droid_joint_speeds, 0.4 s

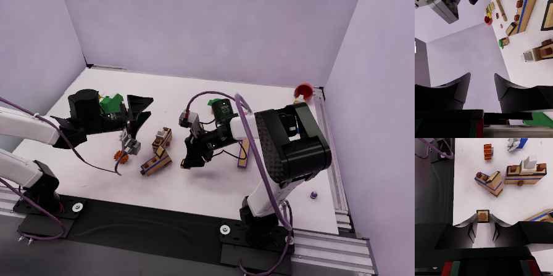R joints 29 78 35 -14 -50 -37, 183 -74 76, -6 85 -52, 98 -5 -18, 31. L joints -37 66 19 38 23 107, 278 62 191, 50 -85 -17, 12 26 -96, 61. Camera -346 -219 727, 70 11 -71, 15 -99 0

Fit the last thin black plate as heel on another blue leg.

[0.00, 0.00, 0.00, 0.00, 0.00, 0.00, 0.79, -0.01, 0.02, -0.01, 0.05, -0.03, 0.00, 0.34]
